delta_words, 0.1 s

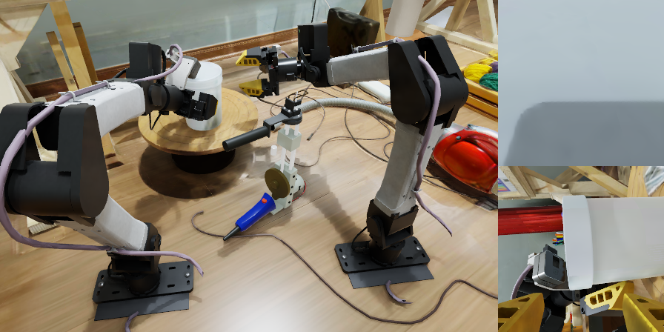R -15 334 711, -99 10 -1, 10 99 -3, 52. L -135 391 685, 42 48 77, 88 -1 -48, 93. Camera 615, 0 67 74, 100 0 0

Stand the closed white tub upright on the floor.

R right 0 tipaway 0 open 1 L up 3 away 5 ccw 1 close 13
